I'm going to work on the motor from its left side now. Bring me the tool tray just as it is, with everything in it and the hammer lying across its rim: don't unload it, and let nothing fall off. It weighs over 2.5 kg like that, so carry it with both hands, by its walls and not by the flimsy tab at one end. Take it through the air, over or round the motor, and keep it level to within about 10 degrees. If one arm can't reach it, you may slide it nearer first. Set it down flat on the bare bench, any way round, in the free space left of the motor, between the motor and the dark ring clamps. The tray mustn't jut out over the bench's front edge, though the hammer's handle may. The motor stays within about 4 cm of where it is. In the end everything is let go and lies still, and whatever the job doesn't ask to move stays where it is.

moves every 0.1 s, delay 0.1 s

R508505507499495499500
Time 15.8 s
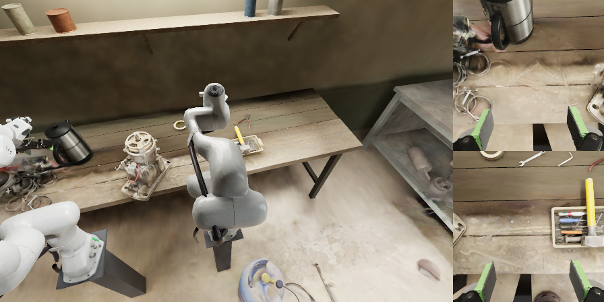C548 R479694471488588546596499528088e504649324 L282692420487588547597500526087e339649280

R516511514499491498500
R525517522498486496500
R531521529498483495500
R531521533497482495500
R531520535497482495500
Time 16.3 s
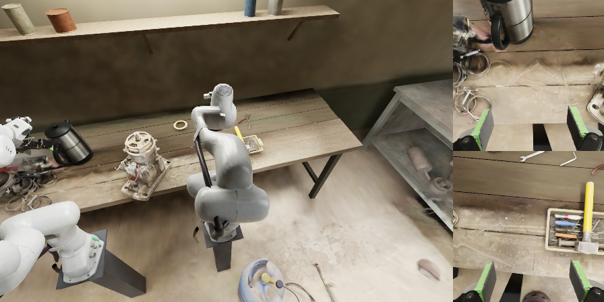C548 R487701476483589542591497542088e506645329 L282692420487588547597500526087e339649280

R531518537497482494500
R531517537497482493500
R532518537497482493500
R534518538497481493500
R534518537498482493500
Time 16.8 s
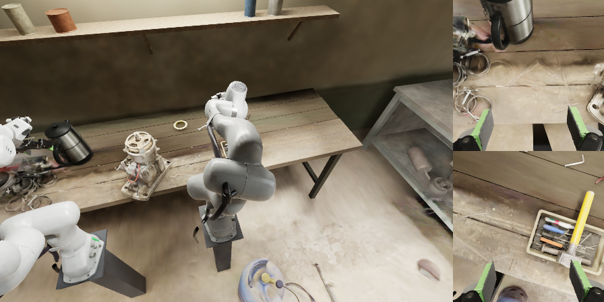C548 R498709486479591535579495562088e511636345 L282692420487588547597500526087e339649280

R535519538498482493494
R535519537498482493494
R535519537498482493495
R535518537497482493488
R534518538497482493488
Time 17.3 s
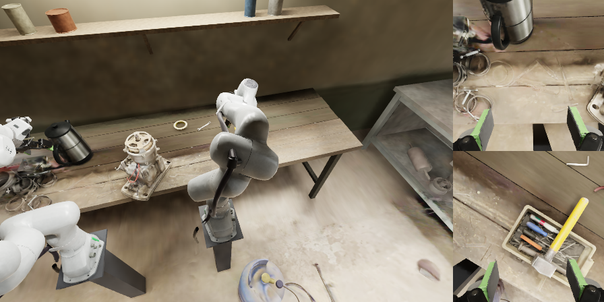C548 R511717497478594527562492578082e514629363 L282692420487588547597500526087e339649280

R532518537497482494488
R532518536497482494486
R533518536497482494486
R532518534496482494487
R533519534496482493487
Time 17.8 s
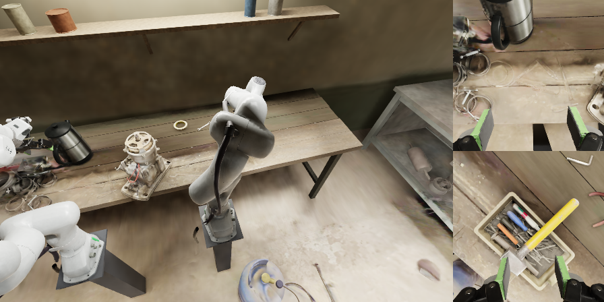C548 R523725507477595520542491590056e510626384 L282692420487588547597500526087e339649280

R533519533496483493488
R526512527497487492487
R529513528496487489500
R528519528496485489492
R530528527495483491493
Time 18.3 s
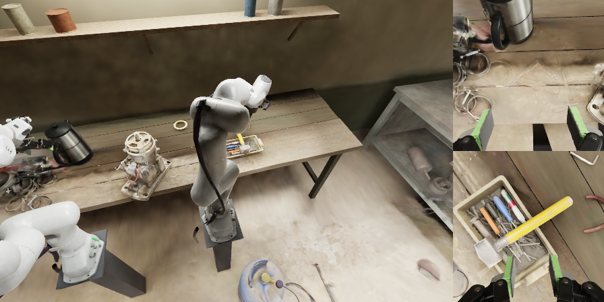C548 R531731517478596515524491597044e492627409 L282692420487588547597500526087e339649280

R532534525495483492493
R530540523495483494500
R525541522496482495500
R521539521496482496500
R517540519497481497500
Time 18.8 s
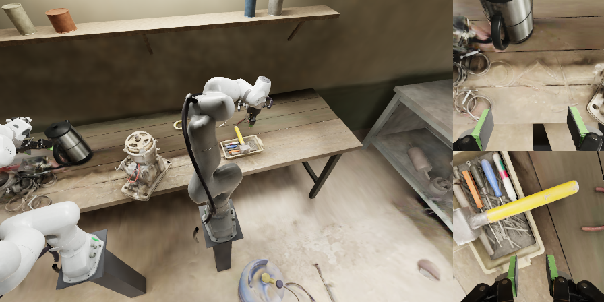C548 R542746523486599505502495600037e482638430 L282692420487588547597500526087e339649280

R513538517497481497500
R510535515498482497500
R507530513499485498500
R506524512500488498500
R505519510501491499500
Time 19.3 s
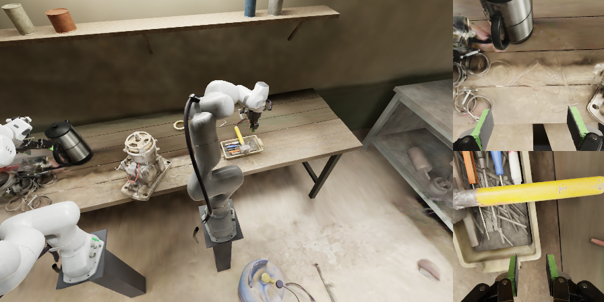C548 R545759525490600497481501598037e483646440 L282692420487588547597500526087e339649280

R505515509501492499500
R505511509501494500500
R504509509502496500500e511503504
R504509508502498500500e512502503
R504509507
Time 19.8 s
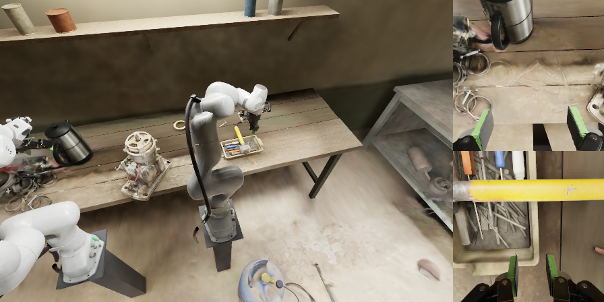C548 R545764527492600496475501597037e483649442 L282692420487588547597500526087e339649280

R505507504
R505504503
R505502503
R504501503
R504501503
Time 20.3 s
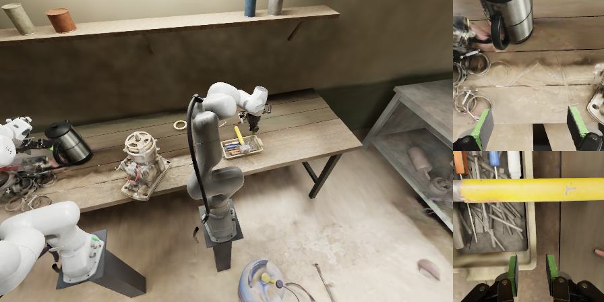C548 R545767527491600497475500597037e485649443 L282692420487588547597500526087e339649280

R505501503
R504501502
R504500502
R502500501
hold
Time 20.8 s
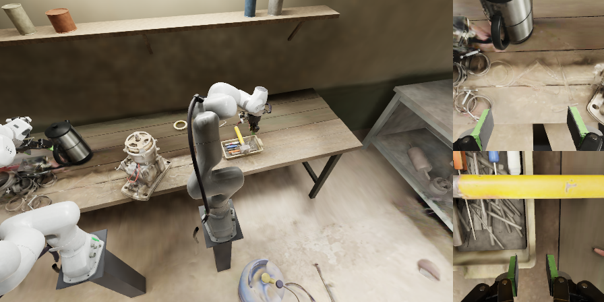C548 R546767528492600498474500597037e485650444 L282692420487588547597500526087e339649280

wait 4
R500508499500500499500
R499517499501500497500
R499524499501500497500
R498527498
R498524496e504504504
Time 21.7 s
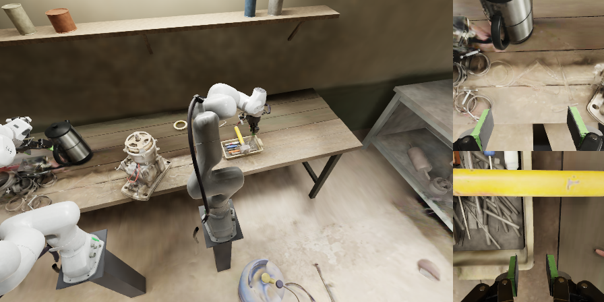C548 R546772529495600497473501596037e485651445 L282692420487588547597500526087e339649280

R498519497e507501502
R498514497
R499510496
R498508496
R498508496
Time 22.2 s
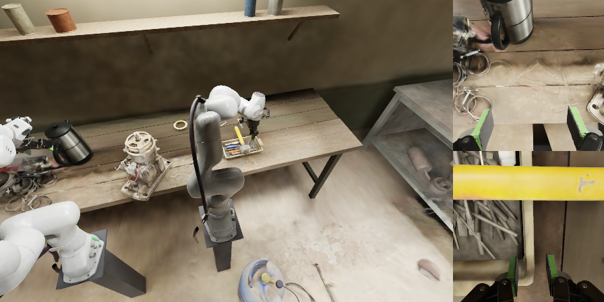C548 R547778529495600498473501596037e487654447 L282692420487588547597500526087e339649280

R497510496e506498498
R497508496e507496497
R498506496
R499503495
R498501495
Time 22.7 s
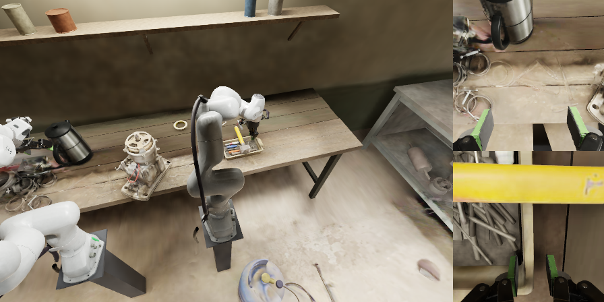C548 R546781529495600498472500596037e488655448 L282692420487588547597500526087e339649280

R497500495
R497499495
R497499495
R498499495
R498499495
R498499495
R497499496
R497498497
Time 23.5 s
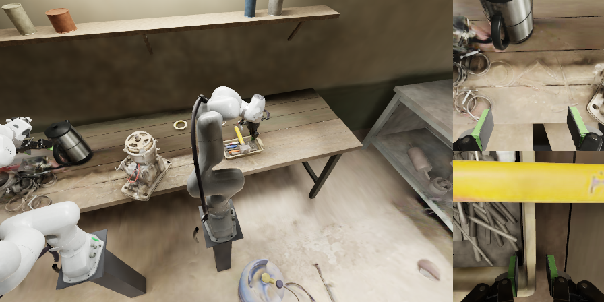C548 R547782528495600498473500596037e489654448 L282692420487588547597500526087e339649280

R497496498
R497495499
R497495499
R498497499
R499499499
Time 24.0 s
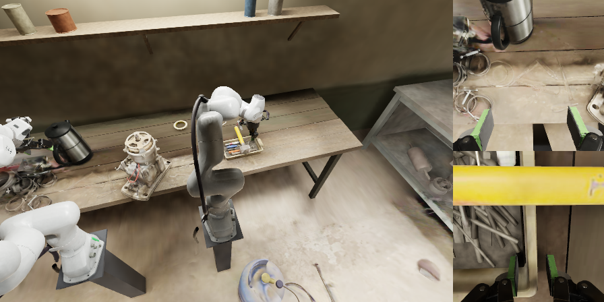C548 R546781528494600499474500597037e489654447 L282692420487588547597500526087e339649280

hold
hold
hold
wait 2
R501501501500500499464 L513500502
R501501501500500499464 L526501503499500500500
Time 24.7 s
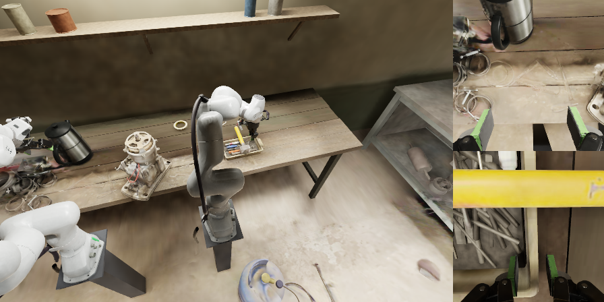C548 R546781528494600499474500597036e489653447 L283692420487588547597500526087e339649280

R500501501500500499464 L540501505498500499500
R500501501500500499481 L550502505498500498500
R499500502500500500492 L555501504498500497500
R499500502500500500492e504499499 L543500501
R499500502500500500492e505498499 L542498500499499497500
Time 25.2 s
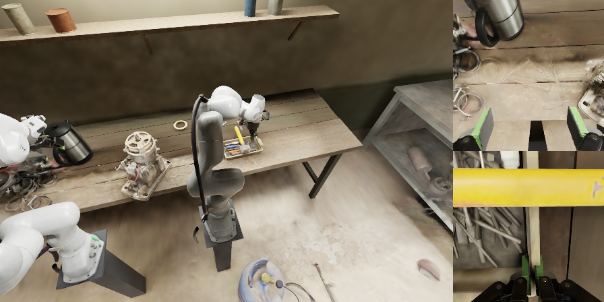C548 R546781527495600498474500597009e489653446 L297694423487589543597502525087e339649280

R499500502 L544497500499499497500
R499500502 L550496500498499497500
R499500502 L541495499
R499500502 L542495500499499497500
R499500502 L544495501498499497500
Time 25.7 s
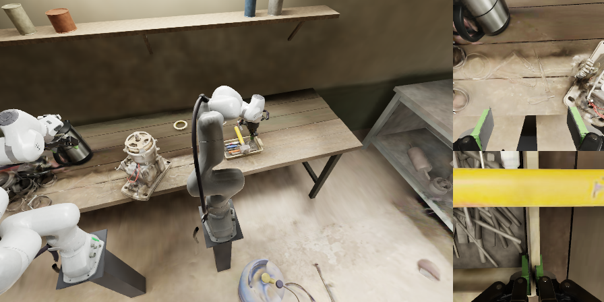C548 R546781527495600498474501596009e490653446 L311695424487591540597502526087e339649280

R500500502 L550496502497499497500
R500500502 L541496502498500497500
R498500501e505497497 L542497504497500497500
R497500500e505496496 L544499506496500496500
R496499499 L551500507495499495500
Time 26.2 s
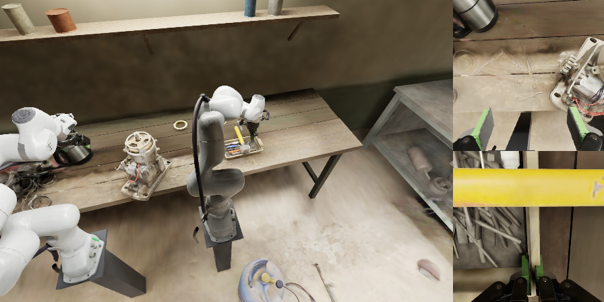C548 R546781527495600498474501596009e491652446 L325694425487591539597503526087e338649280

R496499499 L542500507496499496500
R493499497 L543500507495499496500
R490499495 L545500507495500496500
R488499492 L551499507494500496500
R487499492 L543499506495500496500
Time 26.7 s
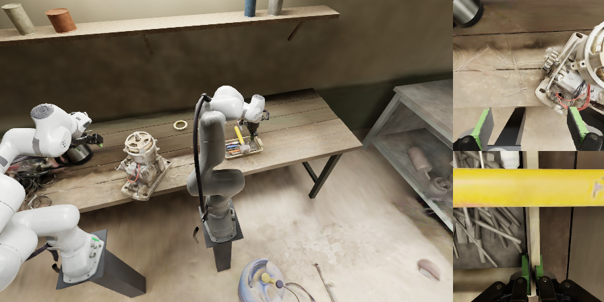C548 R546781527495600499474500597009e492652445 L340695427488593536597502526087e338645284

R483499489 L544499507495499496500
R479499485 L546500507495499496500
R474499482 L551500508494499496500
R474499481 L542500506495499496500
R469499477497500502492 L543500507495499496495
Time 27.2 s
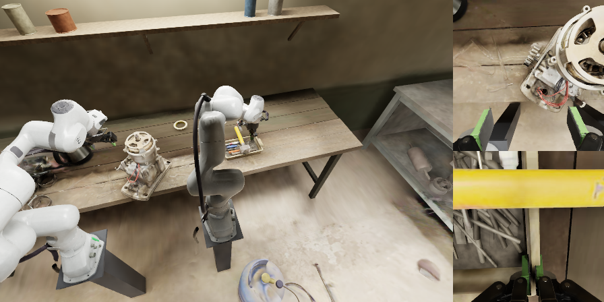C548 R546781527497600501474498596009e491650444 L355696430489594532597503525087e339640290

R466499474497500503492 L545500507495499495495
R464499470496500503492e493480481 L550500508494499496495
R467499470496500504492e495482482 L541499506495499496500
R467499468496500504492 L542499508494499496494
R467500467496501504492 L543499509494498496494
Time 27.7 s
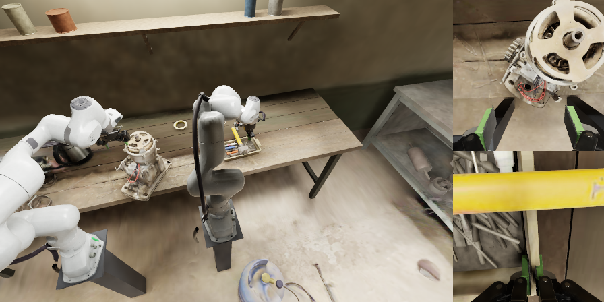C548 R540781525498600502473498596009e490648442 L370697432491595529597502525082e340635298

R467500465496501504492 L547499510494498496494
R470500467496502504492 L539499509495498497500
R470500466496502504492 L540499509494499497492
R469500465496502504492 L542499510494498497493
R468500464495502504492 L546499511494498497493
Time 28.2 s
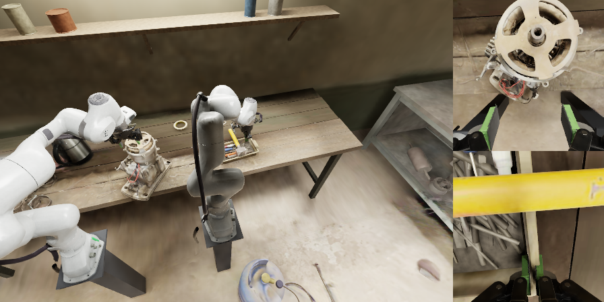C548 R535781522498600502472497596009e488645439 L385698434492596526597501525069e342631307

R471500466495502504492 L537498510495498497500
R470500465495503504492 L537500511495499498492
R470500464496503504492 L538501512494499498492
R469500463496503504492 L543502513494499499493
R471500465496503504492 L534500511495499500500
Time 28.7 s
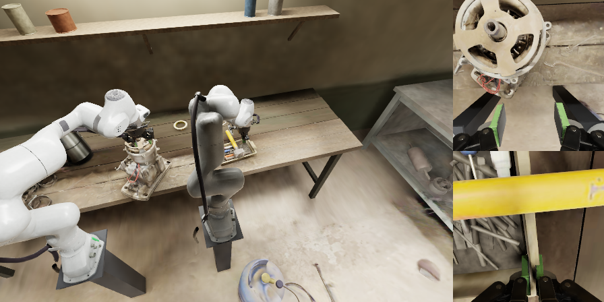C548 R530781518498600502471497596009e487642436 L400700437495598521597500525061e343628319

R470500464495503504492 L535503512495499499493
R470500464495503504492 L536505512495498499492
R469500463495504504492 L541509513495498499493
R473500465496504504492 L534506511495499498500
R472500464496504504492 L535508511495499497493
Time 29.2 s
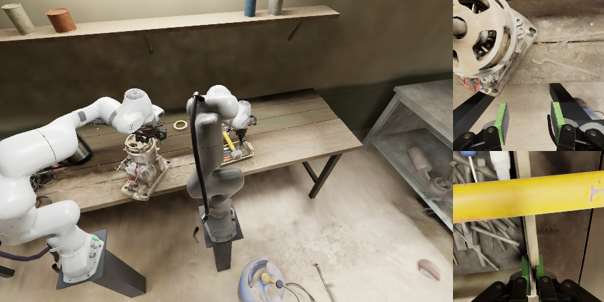C548 R525781515498600502470498595009e486640433 L414704439494598518597502525053e341626336

R471500463496504504492 L533510512495499497493
R474500466496504504492 L529509510495499497493
R473500465495504504492 L536512508492499494500
R476500468495504504492 L528510507492499494500
R474500467495504504492 L530519507492499496494
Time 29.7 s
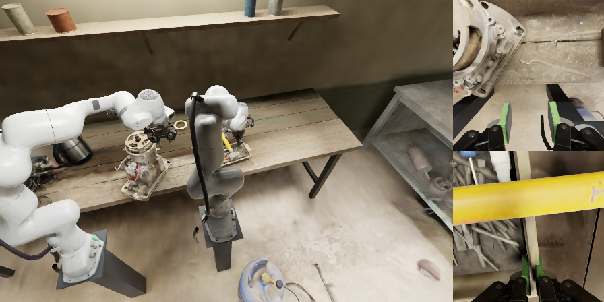C548 R521781511498600502470497595009e485638431 L422707443494598517597501526046e333626357

R472501465496504504492 L532526507494499498494
R470501463496504503492 L536530508495499499494
R472501464495504504492 L530523506496499500500
R470501463495504504492 L528526506496499500500
R470501463495504504492 L525529509496499500500
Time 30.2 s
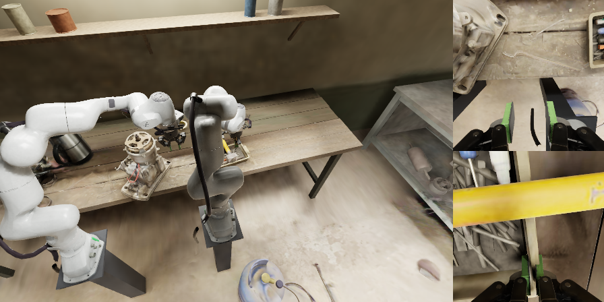C548 R516781508498600502470497595009e484636428 L434718444498600509597499525040e332634378

R469501462495504504492 L526534511497499500500
R472501464495504504492 L522527509
R472501463495504504492 L524530509498498499495
R472501464495504504492 L525533510498498499495
R472501463496504503492 L527537511498498499495
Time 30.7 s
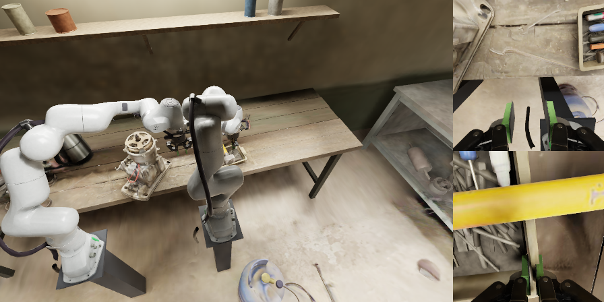C548 R511780504498600502470497595009e483634425 L441729445499600504597500525035e337642387

R475501465496504503492 L523530510
R476501466496504504492 L525533510499499499500
R477501467495504504492 L525535511499499499500
R477501468495504504492 L526539511
R500500500500500500492 L500500500500500500500
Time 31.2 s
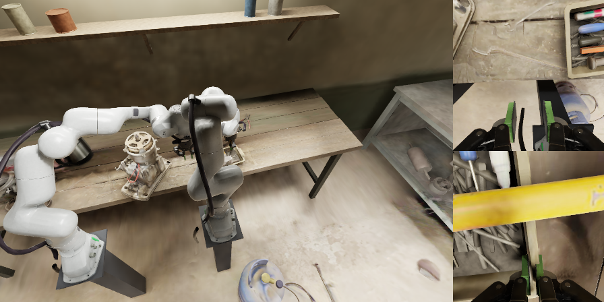C548 R508780502498600503470497595009e483633423 L448743447499600501597500525035e342649393

L500500500
L496491502
L496492501
L496493501
L496493501
R500500500500500500522 L504498504
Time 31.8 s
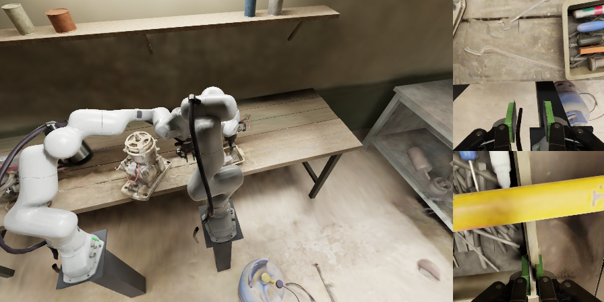C548 R508780502498600503470497595009e483633423 L449745447500600500597500525035e344651395

R500500500500500500521 L512504507501499501500
R500500500500500500521 L523512512501497501500
R501500500499499501511 L534520515501495500500
R503500499 L533522513500495500500
R504501500498498502500 L535528514499494501500
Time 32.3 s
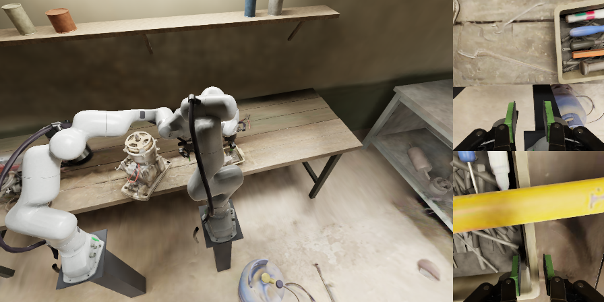C548 R508780502498600503469497595030e483633423 L455747449500600501596499527035e349655395

R505501500497497503500 L533530516500493501500
R506501501497497503500 L529527516500493501500
R507502501497497503500 L524527514500494501500
R506503502497497503500 L517525512501495502500
R505504501497497502500 L512523511501495502500
